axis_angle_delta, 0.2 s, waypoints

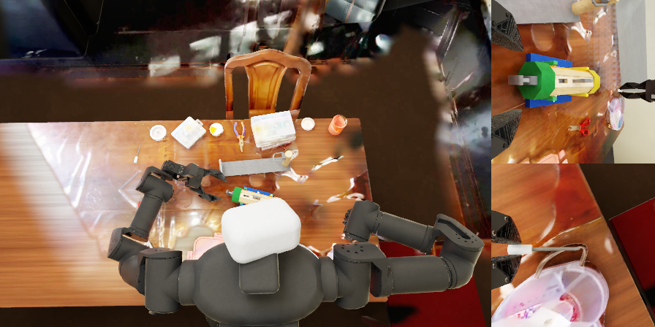R 157 -406 46, -10 -15 -98, -90 43 2, 12. L 345 115 90, -24 -83 -50, -96 28 0, 74. Camera 28 25 1325, 33 0 -94, -2 -100 0

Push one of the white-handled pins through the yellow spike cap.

right position: 3.1 2.3 3.1; rotation: 0.64 -0.14 -0.75 9.1; gripper: 0.0
left position: 0.0 0.0 0.0; rotation: 0.85 -0.32 0.42 0.1; gripper: 7.5
